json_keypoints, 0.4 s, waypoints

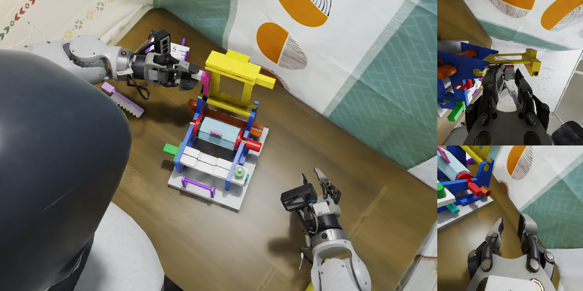R 454 -232 151, 73 64 -23, 66 -59 47, 31. L 494 118 213, 46 -89 -6, 25 6 97, 20. Camera 113 -203 1105, 28 19 -94, 55 -83 0
{"right": {"points": [366.4, -308.8, 178.7, 437.1, -216.7, 138.9, 471.1, -246.7, 162.8]}, "left": {"points": [439.4, 224.9, 220.7, 499.4, 119.7, 232.9, 489.5, 117.3, 193.9]}}

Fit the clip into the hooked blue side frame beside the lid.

{"right": {"points": [366.3, -308.8, 178.9, 437.1, -216.8, 139.1, 471.0, -246.8, 163.0]}, "left": {"points": [438.3, 224.5, 217.5, 495.5, 118.6, 219.5, 490.5, 117.4, 200.2]}}
